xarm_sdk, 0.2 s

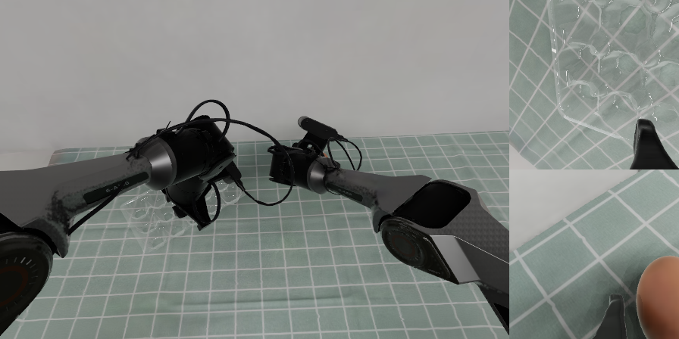R 526 -87 26, 62 -40 -67, -59 -81 -6, 65. L 357 207 106, 24 41 -88, -73 -53 -44, 24. Camera 7 46 581, 67 3 -74, 0 -100 -4
right.set_servo_cartesian([526.0, -86.8, 26.5, -174.7, -47.7, -39.9])
right.set_gripper_position(552)
left.set_servo_cartesian([357.1, 206.9, 105.5, -153.3, 9.7, -49.2])
left.set_gripper_position(205)

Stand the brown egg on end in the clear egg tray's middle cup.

right.set_servo_cartesian([529.9, -86.0, 26.3, -174.0, -47.5, -39.5])
right.set_gripper_position(542)
left.set_servo_cartesian([357.0, 207.0, 105.5, -153.3, 9.8, -49.2])
left.set_gripper_position(203)
